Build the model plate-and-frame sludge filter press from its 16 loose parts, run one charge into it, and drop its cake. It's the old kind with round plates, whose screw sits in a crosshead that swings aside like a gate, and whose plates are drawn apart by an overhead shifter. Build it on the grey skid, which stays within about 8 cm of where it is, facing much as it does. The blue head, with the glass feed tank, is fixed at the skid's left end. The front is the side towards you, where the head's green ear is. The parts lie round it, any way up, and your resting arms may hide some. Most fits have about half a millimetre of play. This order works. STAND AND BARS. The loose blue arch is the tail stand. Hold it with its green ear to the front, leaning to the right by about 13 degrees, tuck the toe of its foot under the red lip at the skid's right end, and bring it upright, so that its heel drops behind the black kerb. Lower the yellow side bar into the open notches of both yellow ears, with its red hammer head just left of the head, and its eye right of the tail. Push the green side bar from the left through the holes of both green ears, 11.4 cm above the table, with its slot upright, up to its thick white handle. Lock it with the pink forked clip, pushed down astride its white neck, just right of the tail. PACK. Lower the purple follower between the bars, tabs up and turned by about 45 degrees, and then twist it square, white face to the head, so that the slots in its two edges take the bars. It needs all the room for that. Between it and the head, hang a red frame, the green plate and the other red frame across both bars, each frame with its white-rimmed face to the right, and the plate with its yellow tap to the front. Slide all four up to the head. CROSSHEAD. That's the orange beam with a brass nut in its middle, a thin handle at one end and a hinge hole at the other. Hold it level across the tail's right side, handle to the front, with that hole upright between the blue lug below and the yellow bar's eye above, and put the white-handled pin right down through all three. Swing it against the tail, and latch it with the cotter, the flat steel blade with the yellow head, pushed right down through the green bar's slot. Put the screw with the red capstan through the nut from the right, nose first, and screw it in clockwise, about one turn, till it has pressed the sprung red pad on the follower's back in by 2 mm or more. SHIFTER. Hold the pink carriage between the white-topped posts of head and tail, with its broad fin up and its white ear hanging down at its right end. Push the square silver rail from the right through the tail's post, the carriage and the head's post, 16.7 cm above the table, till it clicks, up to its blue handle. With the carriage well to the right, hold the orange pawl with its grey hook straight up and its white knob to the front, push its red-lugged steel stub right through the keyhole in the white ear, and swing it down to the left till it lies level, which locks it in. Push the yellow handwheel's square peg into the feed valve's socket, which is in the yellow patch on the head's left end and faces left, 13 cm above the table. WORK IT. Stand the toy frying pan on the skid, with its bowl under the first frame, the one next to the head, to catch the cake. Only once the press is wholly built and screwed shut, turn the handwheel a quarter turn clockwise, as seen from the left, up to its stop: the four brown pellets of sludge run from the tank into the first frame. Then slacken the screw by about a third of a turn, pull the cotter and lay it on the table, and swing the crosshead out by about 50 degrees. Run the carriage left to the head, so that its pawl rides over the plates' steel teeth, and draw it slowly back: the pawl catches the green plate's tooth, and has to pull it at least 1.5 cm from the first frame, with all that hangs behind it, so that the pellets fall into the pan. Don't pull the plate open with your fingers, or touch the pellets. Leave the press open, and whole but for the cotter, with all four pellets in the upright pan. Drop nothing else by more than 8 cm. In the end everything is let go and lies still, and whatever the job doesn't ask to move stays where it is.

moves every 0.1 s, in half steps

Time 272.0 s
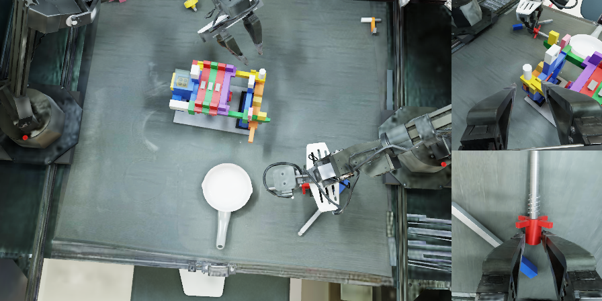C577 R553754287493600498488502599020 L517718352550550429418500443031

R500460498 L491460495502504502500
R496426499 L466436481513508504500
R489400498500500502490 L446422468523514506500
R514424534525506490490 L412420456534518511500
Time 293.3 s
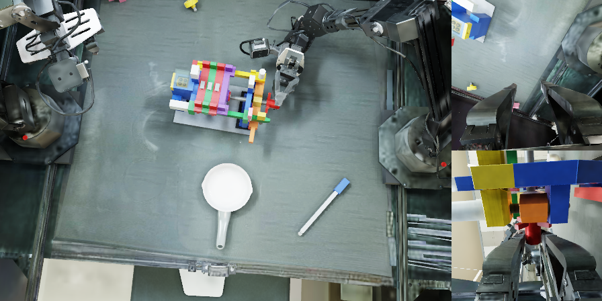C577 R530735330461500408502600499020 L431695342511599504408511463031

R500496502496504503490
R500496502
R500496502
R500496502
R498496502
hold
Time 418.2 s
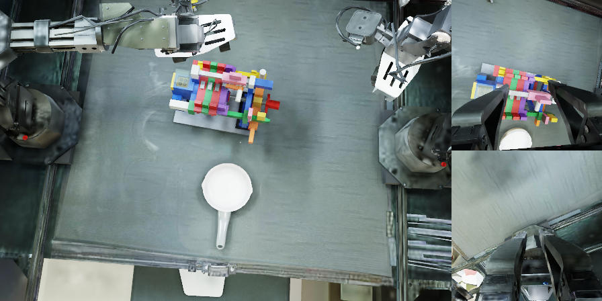C577 R575694330489599505549501587015 L493697354520589542595472514051

L458560649491440532500
L455564645491440530500
L455572643490444528500
L454578639490448526500
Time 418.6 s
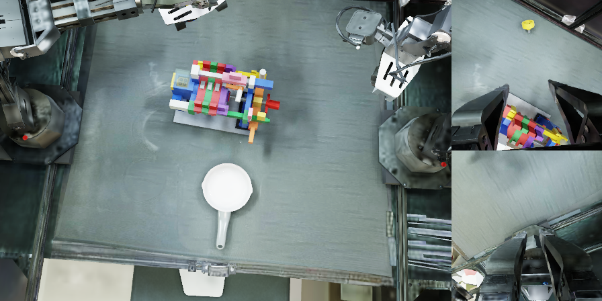C577 R575694330489599505549501587015 L486707376493592539590489541051

L469594631491458520500
L484606622494468513500
L499606604497482505500
L508604588498490500500
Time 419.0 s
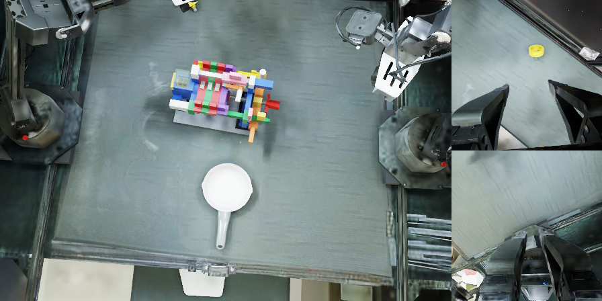C577 R575694330489599505549501587015 L481724396477592532582501558051

L506588570
L499578557
L495560541
L489550532
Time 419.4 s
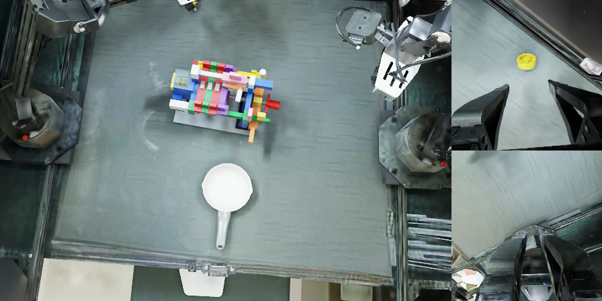C577 R575694330489599505549501587015 L483738405478592532581499558051

L487534520
L488522514
L487512510
L489510510
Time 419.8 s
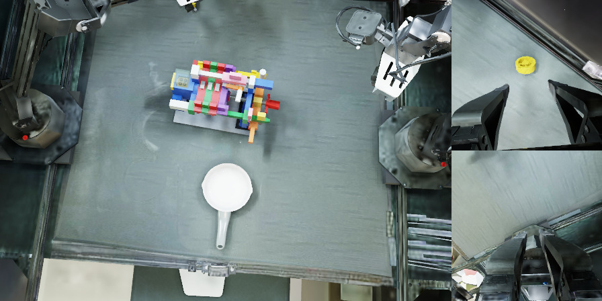C577 R575694330489599505549501587015 L482741407478592532581500558051

L491506508
L495502505
hold
hold
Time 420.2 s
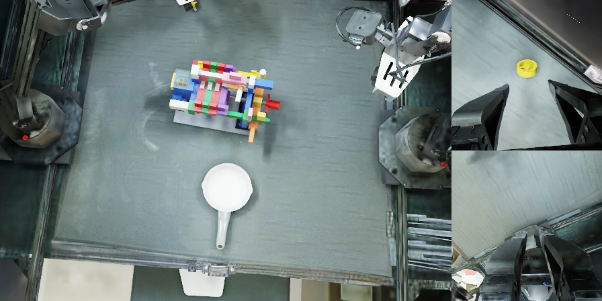C577 R575694330489599505549501587015 L481742407477592531580500560051

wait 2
L497514505
L491528510
L488538514
L488538514
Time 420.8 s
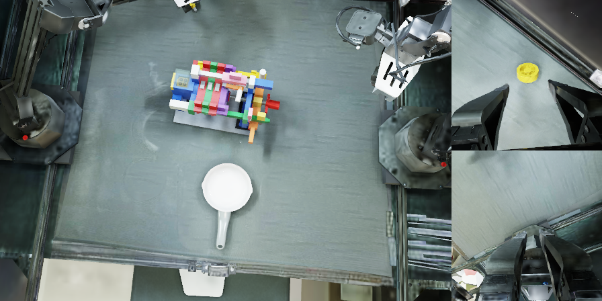C577 R575694330489599505549501587015 L480746409477592531580500560051

L490534512
L495520509
L499518504
L497518505
